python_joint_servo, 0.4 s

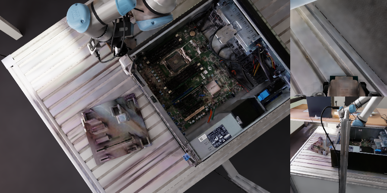R joints -12 -117 157 -106 -79 23, 156 -135 16, 25 33 -91, 79 -61 0, 46. Camera 417 -251 1092, -6 4 -100, 58 82 0
arm.servo_j([-0.215, -2.046, 2.734, -1.854, -1.377, 0.401])
arm.gripper.move(0.046)

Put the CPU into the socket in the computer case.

arm.servo_j([-0.215, -2.052, 2.731, -1.848, -1.378, 0.401])
arm.gripper.move(0.005)
